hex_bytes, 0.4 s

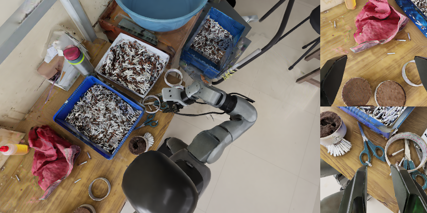R 24 683 179, -69 70 -20, -11 17 98, 26. L -356 589 -221, -31 62 72, 90 -4 43, 82. Camera 794, 1 97 26, 100 -1 0

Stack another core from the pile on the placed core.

6AA9116997777CF90EABC800800800800800800000
